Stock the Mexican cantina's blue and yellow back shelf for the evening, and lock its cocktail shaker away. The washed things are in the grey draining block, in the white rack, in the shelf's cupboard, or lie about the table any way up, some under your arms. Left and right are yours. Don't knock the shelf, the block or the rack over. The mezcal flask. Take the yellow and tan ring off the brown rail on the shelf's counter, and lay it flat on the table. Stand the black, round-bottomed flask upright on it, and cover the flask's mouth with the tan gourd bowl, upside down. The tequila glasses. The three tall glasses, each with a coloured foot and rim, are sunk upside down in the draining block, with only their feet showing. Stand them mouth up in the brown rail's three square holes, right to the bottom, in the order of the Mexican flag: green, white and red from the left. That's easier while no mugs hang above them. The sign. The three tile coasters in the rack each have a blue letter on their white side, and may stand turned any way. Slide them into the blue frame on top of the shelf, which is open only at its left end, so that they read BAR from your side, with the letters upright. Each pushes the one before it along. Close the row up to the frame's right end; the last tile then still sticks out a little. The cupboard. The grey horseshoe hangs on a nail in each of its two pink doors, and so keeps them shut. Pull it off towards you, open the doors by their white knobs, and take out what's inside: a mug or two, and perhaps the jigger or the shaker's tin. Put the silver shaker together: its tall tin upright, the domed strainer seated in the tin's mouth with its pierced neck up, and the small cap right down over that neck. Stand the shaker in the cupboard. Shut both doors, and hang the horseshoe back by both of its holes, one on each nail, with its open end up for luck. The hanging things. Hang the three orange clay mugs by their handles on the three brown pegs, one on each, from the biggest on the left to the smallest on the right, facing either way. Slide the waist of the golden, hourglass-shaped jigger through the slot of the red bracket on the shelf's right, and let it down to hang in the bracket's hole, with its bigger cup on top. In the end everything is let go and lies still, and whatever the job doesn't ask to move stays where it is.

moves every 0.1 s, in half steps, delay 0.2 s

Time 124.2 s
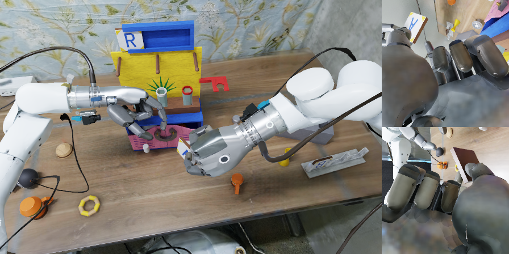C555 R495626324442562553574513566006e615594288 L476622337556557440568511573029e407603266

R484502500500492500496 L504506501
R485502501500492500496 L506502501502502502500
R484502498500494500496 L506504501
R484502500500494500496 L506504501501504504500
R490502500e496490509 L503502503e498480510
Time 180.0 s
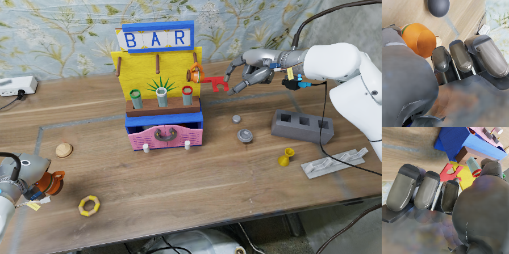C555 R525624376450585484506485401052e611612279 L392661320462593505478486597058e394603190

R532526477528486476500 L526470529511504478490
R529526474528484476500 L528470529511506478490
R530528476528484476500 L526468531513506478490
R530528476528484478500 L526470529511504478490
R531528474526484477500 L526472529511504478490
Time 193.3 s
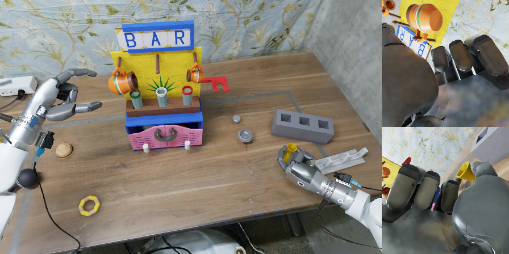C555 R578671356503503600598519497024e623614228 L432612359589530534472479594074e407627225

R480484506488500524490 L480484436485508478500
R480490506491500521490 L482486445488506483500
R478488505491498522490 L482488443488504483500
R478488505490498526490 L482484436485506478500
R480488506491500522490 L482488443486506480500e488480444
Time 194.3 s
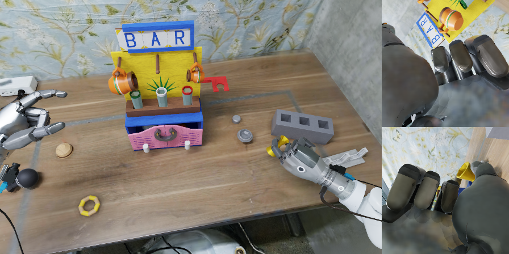C555 R569664359496524597580559489024e622616230 L425604336597508523477503597074e403622203

R470484507484498535490 L497500485495502495500
R471482510486498536490 L497500485497502495500
R471482510486500536490 L499500485497502497500
R469484509486500536490 L499498487495502497500
R469484509486500536490 L499498487495502495500
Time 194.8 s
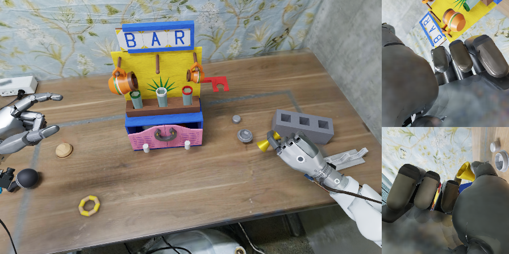C555 R562661361487536593557579478024e619620232 L423603333597505522478506597074e403622200

R469482509486498536490 L499500485497502495500
R469482509486498536490 L499500485497502495500
R471484510486500536490 L497500485497502495500
R472486508484500535490 L497498485497502497500
R472486508484500535490 L497500485495502497500
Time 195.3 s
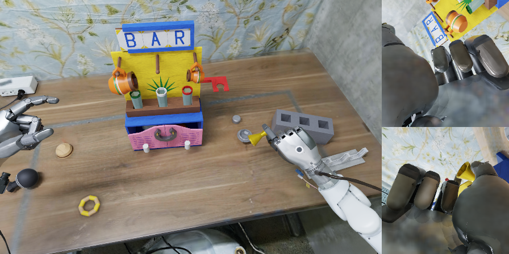C555 R555657363474542587530589466024e615624233 L422602330598501521479510597074e403621198

R471482510486500536490 L499498485495502495500
R469482509486500536490 L499498485497502495500
R469484509486500536490 L499500485497504497500
R469484509486498536490 L497500487495502497500
R469484509486498536490 L497498487495502495500
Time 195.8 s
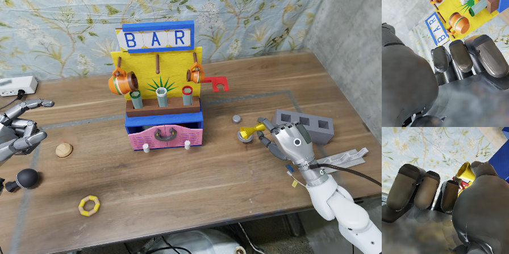C555 R547654365458544580498587451024e609630234 L421601327598497519481513597074e403620194

R473486510484500535490e462528495 L499498485497502495500
R473488510484500535490e461528493 L499500485497502495500
R475482511486502536490 L497500485497502495500
R475480513486502536490 L497500485495502497500
R470482507486500536490 L497498485495502497500
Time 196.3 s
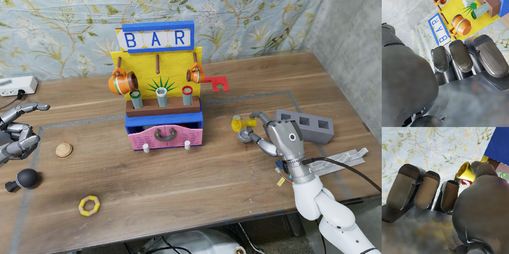C555 R542651367446540574475576440024e602635233 L420600324598493518483516597074e404619192

R470482507486500536490 L499498485497502495500
R469482509486500536490 L499498485497502495500
R467482509486498536490 L499500485495502495500
R469482509486498536490 L499498485497502497500
R469482509486500536490 L499498485497504497500
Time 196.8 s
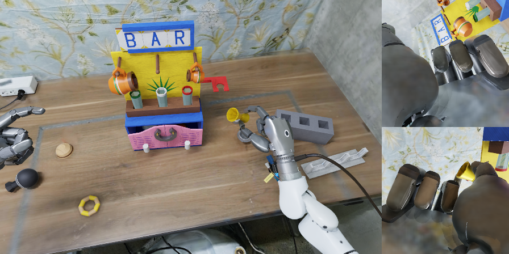C555 R535648369435532569453555431024e594639232 L419598320598489518485520597074e404618189

R470480507485500538490 L497498487497504495500
R470482507483500537490 L497500487495502495500
R471482510484500535490 L497500487495500495500
R471482510486500536490 L499498485497502495500
R471480510486502536490 L499498485497502495500
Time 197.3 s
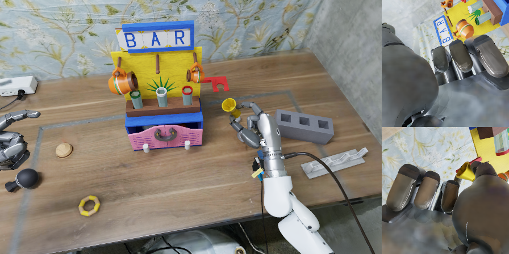C555 R528644371426519565440526424024e584642231 L418597317598486516487523597074e404617187

R469482509484502535490 L497498485495502495500
R469480509486500536490 L497498485495502497500
R471482510486500536490 L499498485497502497500
R482488506491500521490 L500500492
R490490510496500509490 L501502494
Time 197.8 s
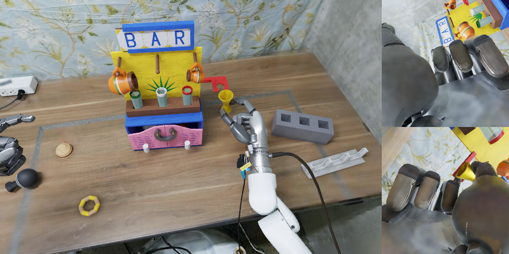C555 R521641373423504564436496423023e575644230 L417596314597482516489525596074e405616184

R496494518 L501502494498502498500
R496496519499500504490 L501502494
R496498519499500504490 L501502496
R496500518497500503490 L501502496496500499500
R496498518499500504490 L501502494
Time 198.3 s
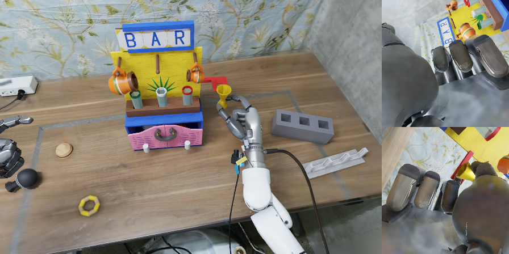C555 R519639376423501563437491423023e571645231 L416596313597481515490526596074e405615183

R498500516499502504490 L501502494498502498500
R500500510
R501500506
R502502502
hold
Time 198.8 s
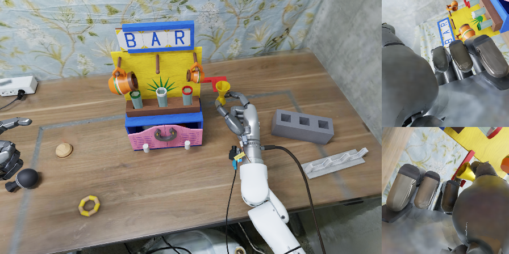C555 R519639379423500563437489423023e569645234 L416596312597480515491527596074e405615183

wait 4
R502504500498500502490
R504504501
R503500507
R501498513
R501498513
R499498512
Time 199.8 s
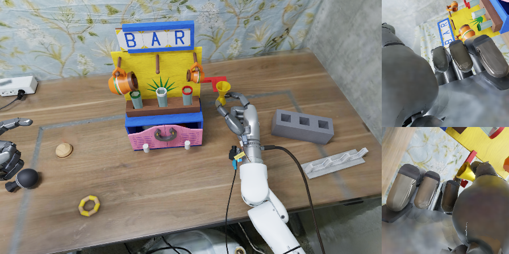C555 R519639380423500564437487423023e569645234 L416596312597480515491527596074e405615183

R501498515
R501500515
R501500515
R499498514
R499496512
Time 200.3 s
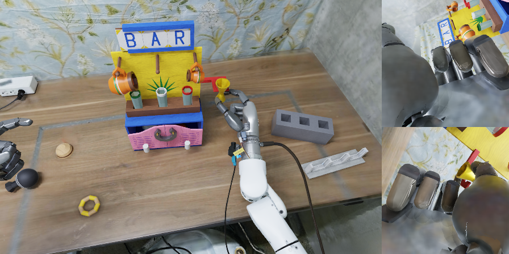C555 R519640383423500564437487423023e568645237 L416596312597480515491527596074e405615183

R501498515
R501500515
R501500513
R499498514
R498498516
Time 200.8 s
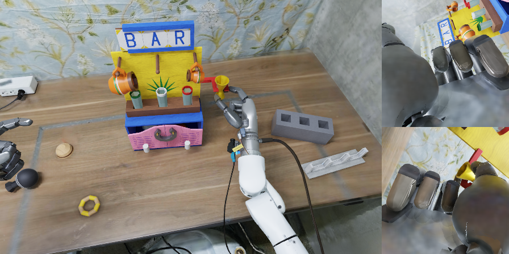C555 R518640386423500564437487423023e568645240 L416596312597480515491527596074e405615183

R499496512
R502502511
R502508509
R501512506
R501512504
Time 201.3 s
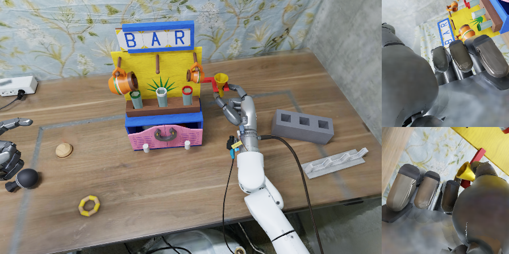C555 R518640388423500564437487423023e567645242 L416596312597480515491527596074e405615183

R502508502
R502508500
R502514500
R500512500
R500508502
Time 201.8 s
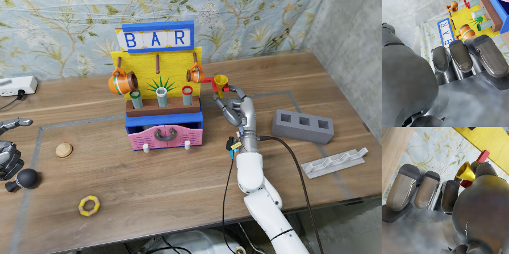C555 R518642388423499564437488423023e567645243 L416596312597480515491527596074e405615183

R500500500
hold
R500500498
hold
hold
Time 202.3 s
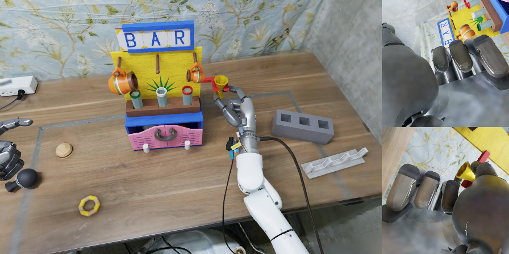C555 R518642388423499564437487423023e567645243 L416596312597480515491527596074e405615182

hold
hold
R500500500502500500540 L517512479499496504519
R500500500502500500540 L533524456496494507519
R502500500500500500540 L542532444496494509510
R502498500500500500533 L525520463497496505500
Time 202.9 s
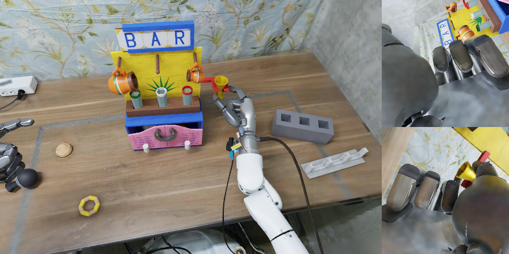C555 R518643388423499564437488423058e567645243 L421599307597483517488528595091e409614177

R505498497500500500525 L525518463497496505500
R508500494500500500511 L533524454498494508500
R512500492 L541532446496494509500
R509500496 L526520465497496505500
R520500484502500498500 L528520467497496505500
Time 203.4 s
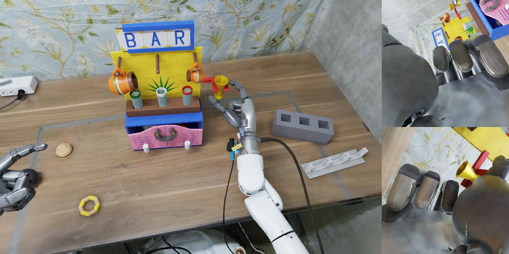C555 R519643387423499564437487423086e568645241 L428605297597490522482530594092e418611164

R531502472 L535530463498494508500
R539504464503498497500 L545540455496492507500
R526504477 L529524472497494503500
R509504478506494491500 L533528481497496503500
R497506470511488486500 L543540483498496508500
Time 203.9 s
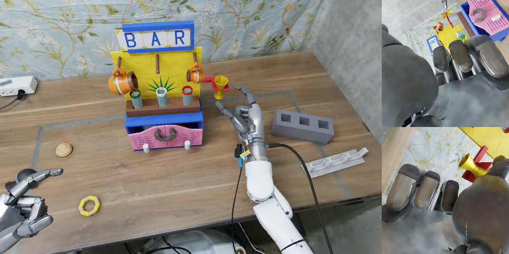C555 R525643382422500563438490423087e572645237 L435612289596495526476531592092e427608155

R498514465514486483500 L552550479496494507500
R501516480507492489500 L534530487
R496516474509490486500 L526522496
R488516462518484477500 L526526504499498504500
R488524454520480474500 L530534505497496503500
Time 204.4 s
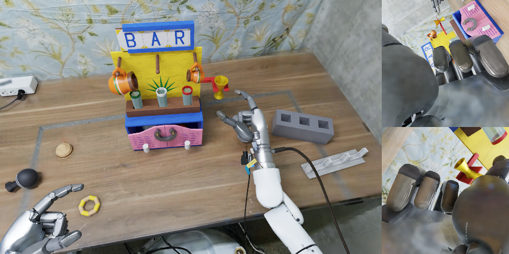C555 R523644375417503555445505417087e579644237 L444620286595501530472531591092e434607151

R487526456518480473500 L532532505
R485520460520480474500 L532532505500498502500
R486516462520482474500 L529534509499496504500
R485516466521484472500 L528532511
R485514468523484472500 L530532513500498502500
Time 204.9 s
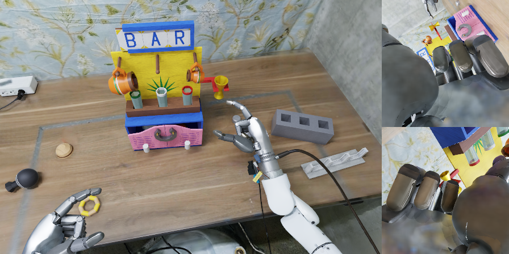C555 R519648363410515541465532412087e588641240 L451629288594505532468532589092e438609152

R485512474523486472500 L529534515499498504500
R484510480521488472500 L528534513500496502500
R484508482523488472500 L528532513498496502500
R483504484525488473500 L530534513
R482502490523492470500 L530532513500498502500
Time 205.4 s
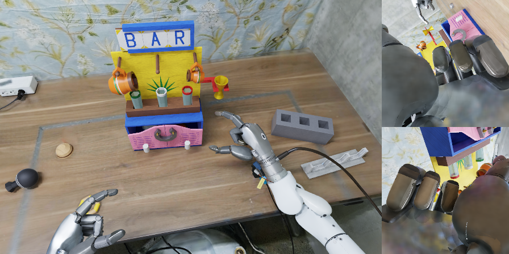C555 R514652356411531535487555418087e594639245 L458638291593508535465532588092e441613153

R479504491523492470500 L528534513499498504500
R481498492525492473500 L527532515499498504500
R483500494525492473500 L527532515500496502500
R479498493525492471500 L529534515500496502500
R479500493525492471500 L529534515
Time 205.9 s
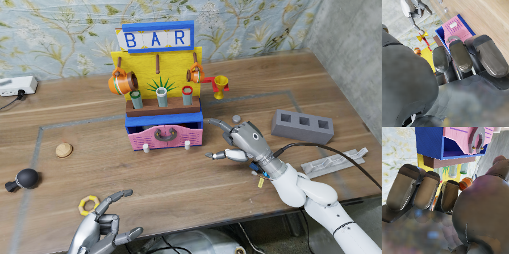C555 R509655353419546536510572431087e599636249 L465647294592512537462532587092e444617156

R478500491525492471500 L529532517500498502500
R478500491525492473500 L527532516499496504500
R478500491525492473500 L526532520497496503500
R478500491525492471500 L523532524
R476500488525492471500 L523530526499498504500
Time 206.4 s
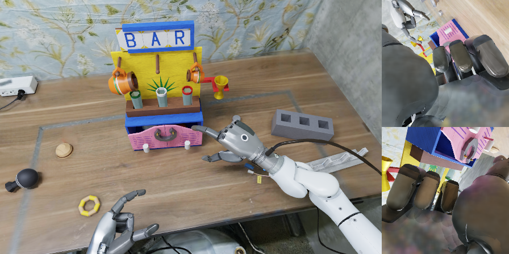C555 R504657351430558543534579449087e602633251 L472656298591515539458532585092e448621160

R476500488525492471500 L523532526499496506500
R476502488525492471500 L522530530
R476500488525492473500 L520528531499496504500
R474500488523492472500 L517526535499496506500
R474500488523490470500e518482521 L516524537497496503500
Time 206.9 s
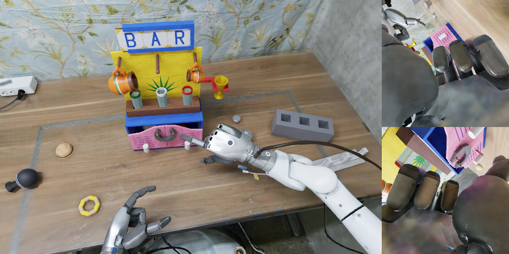C555 R499659348444564552558576469087e606631253 L477664305589519541455531584092e451626165

R474500488525490471500e515482522 L514522538497496503500
R474500490525492471500 L514522538499496504500
R472502489525492473500 L511520542499496504500
R471498493527492473500 L511520543499496506500
R472498498527494473500 L508516545499496506500
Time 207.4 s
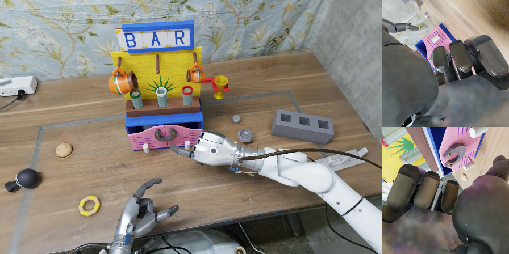C555 R493661346459565564580560490087e608628257 L481670315587524544450531581092e454632173

R471496500527496473500 L509516543
R471498502527496473500 L506516545499496504500
R470498503527496473500 L504518544499496506500
R470498507527498473500 L506514545499496506500
R467496511529498474500 L506516545499496506500
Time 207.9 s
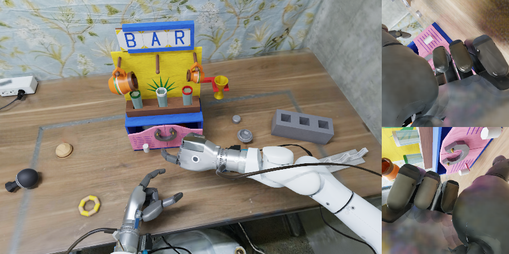C555 R488662348472557577591541503087e606627262 L482674324584528546447531579092e456636180

R464494512528498476500 L506514545499496504500
R466496515528498476500 L506516545499496504500
R476498507515498487500 L503508530
R477498503513498489500 L502508525499498504500
R483500512518502486500 L502510525
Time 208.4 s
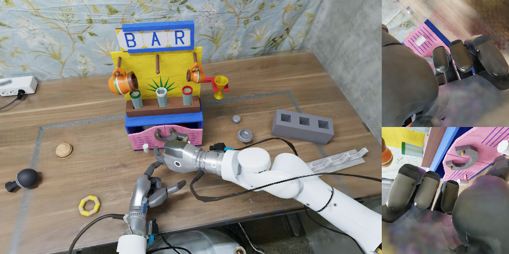C555 R482661352482543589597520510087e601628269 L483678334582531548444530577092e458640189

R479498510518500486500 L504508528499498504500
R484500500510498492500e490496518 L502504517
R487500503508500494500 L501504515
R490500508510500492500 L501506515
R490500508510500490500 L500506516500498502500
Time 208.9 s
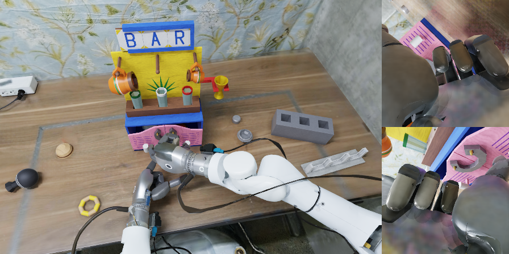C555 R479661355487533593599510510087e597629272 L484680339581534549442529576092e458641193

R492504506508500492500 L501504515
R490504506508500492500 L501504515
R492504508508500492500 L501506515500498502500
R493502503505500495500 L500504510
R498502502
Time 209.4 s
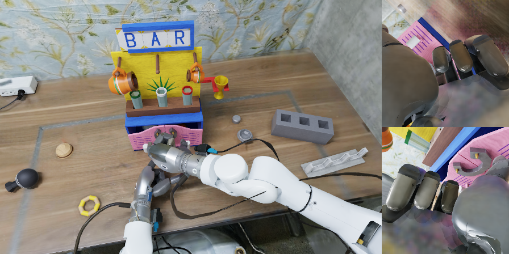C555 R477661357489526596599502511087e595629274 L484681343580535549441529575092e458642196

hold
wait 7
R499504514 L499498512
R499508524 L499498522
R498506528 L499496524
R497504522 L499498520
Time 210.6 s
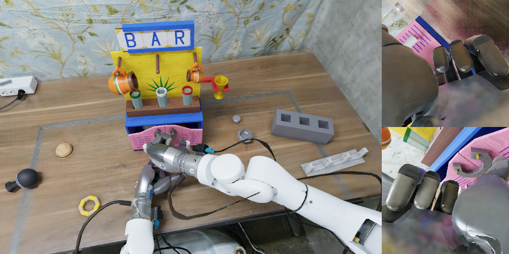C555 R477662359490525596599500510087e594629276 L484681345579535550440529575092e459643199

R498502516 L500500516
R497502514 L500500516
R497502512 L501500513
R497500512 L501498513
R497502514 L501500513
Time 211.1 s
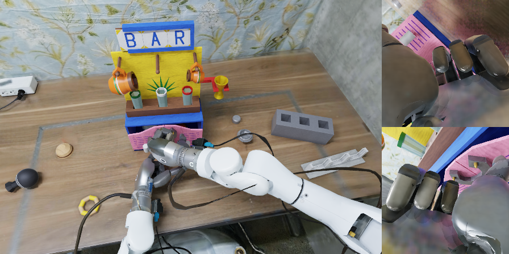C555 R476663363490525596599500510087e592629278 L483681350579535550440528575092e458643203

R498500510 L500498508
R499500504 L502500502
hold
hold
hold
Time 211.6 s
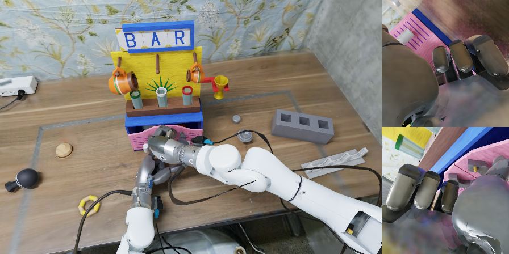C555 R476663365490525596599501510087e592629279 L484681351579535550440529575092e458644205

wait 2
L499498504
L501498506
L500500508
L498502508
L498502508
L500500500
hold
L500500498
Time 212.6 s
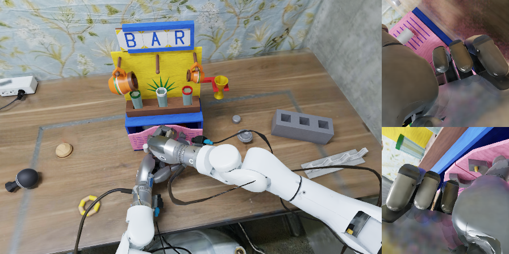C555 R476663365490525596599501510087e592629279 L484681352579535550440529575092e458644206

L499500496
hold
hold
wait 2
R500500500500502500460
R500500500500502500460
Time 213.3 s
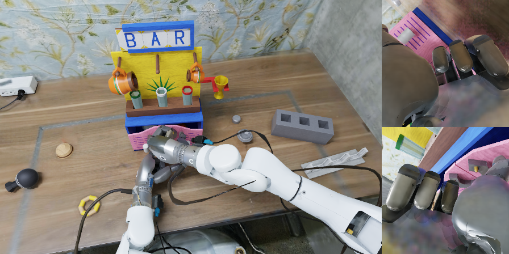C555 R476663365490525596599501510087e592629279 L484681352579535550440529575092e458644205

R499496504502502500460
R499496504502500500460
R499496504500500500460
R499496504
R499496504
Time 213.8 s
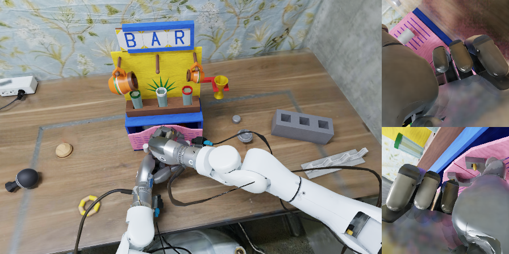C555 R476664365490525596600500510069e591629278 L484681352579535550440529575092e458644205

R499496504
R499496504
R499496504
R499496504
R499496504
R499496504
R500498500
R500500498
R502500492
R503500486
R502500482
R502500484
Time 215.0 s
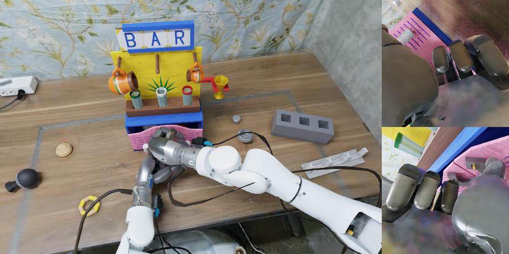C555 R476664363490525596599501510069e592629278 L484681352579535550440529575092e458644205

R502500490
R502500490
R503500486
R503500488
R503500488
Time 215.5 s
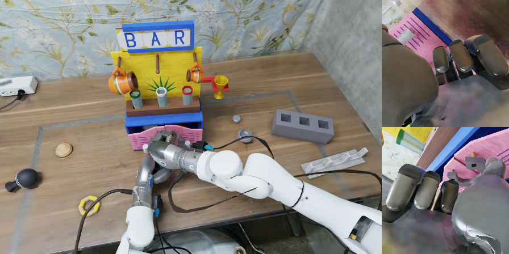C555 R477664361490525596599501510069e593629276 L484681352579535550440529575092e458644205

R503498488
R500498490
R499498496
hold
hold
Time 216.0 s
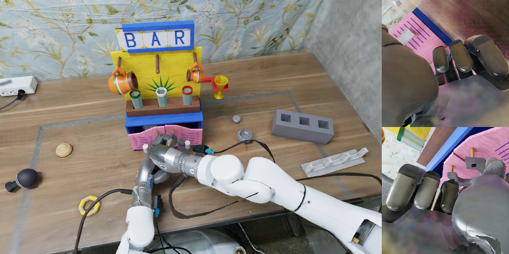C555 R477664359490525596600500510069e594630275 L484681352579535550440529575092e458644205

hold
R515502479493504503490 L500500502500500500460
R528506459484508507490 L500500502500500500460
R543510463475512509490 L494488482500496502464
R552510479471516512490 L488476462499490504484
R555506492473516512490 L479460450499482506493
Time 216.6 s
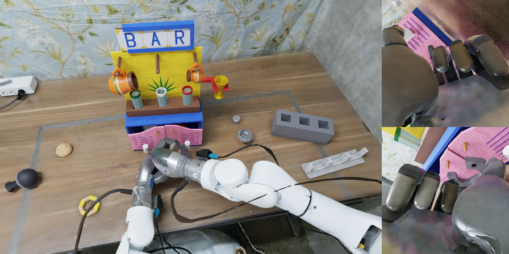C555 R481666352493536593600505505069e597630271 L483680351579536550439528574041e459643202

R553508494475516511490 L474452451498478508500
R540506495480512506490 L482454463499482506500
R538506494480510506490 L467466482499484504500
R541506493477512509490 L446472496499482506500
R540506497482512508490 L442476501501482506500
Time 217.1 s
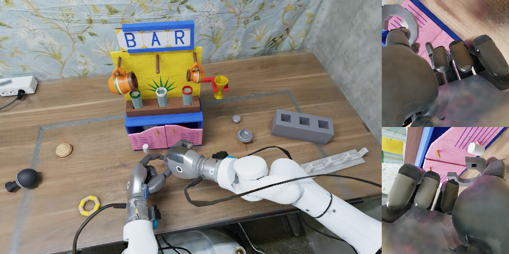C555 R491669348499556583599513492069e601630265 L476672342567542561427525564033e464640192

R542512495480512506490e522490486 L442484513501482506500
R545512492478512507490e524488487 L441498523499480506500
R544510498482512506490 L447498527499482506500
R542510497480512508490 L456510539499482506500
R543512491475512509490 L458524550498480508500
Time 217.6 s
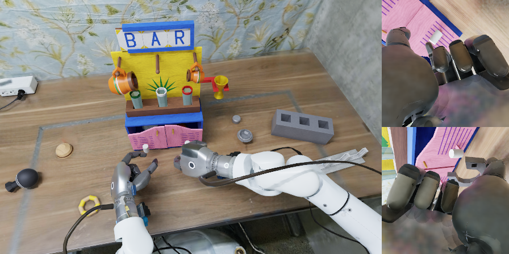C555 R501671345501572569596519479069e606628261 L460670346552547571415520549033e467640195

R544510498480512506490 L466524548498482508500
R548514495478514507490 L485510527499492504500
R554516488471516510490 L500502510e483506511
R564520490467518509490 Le479504501
R563518492467518509490 L503498503
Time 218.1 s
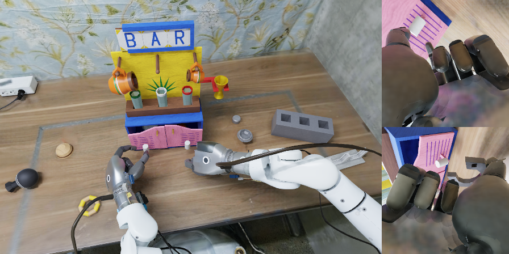C555 R511674341500587550591520464069e609627257 L454674352543550575410518540033e468642202

R564518490469516509490 L505494505
R564520490469516511490 L502496502
R564522488467518511490 L502498502
R564522488467518509490
R562522488467516509490
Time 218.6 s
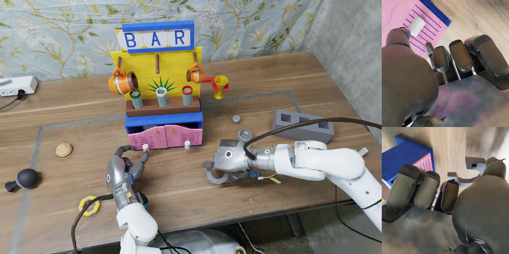C555 R524678336495597523583517446069e614623254 L454673352543550575410517540033e467642202

R562520488467516509490
R564522488467518509490
R563522486467518511490
R556526486469516509490 Le487502501
R550526489476512507490 Le487502501
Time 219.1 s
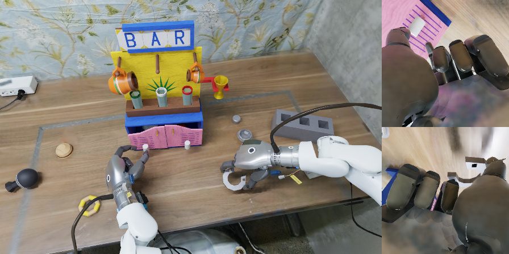C555 R536681332486599497574508433069e617620253 L454673352544550575410517541033e466642202

R539522491480510506490
R523516491487506503490 L502496500
R512518494494502501490
R503520497
R502518500
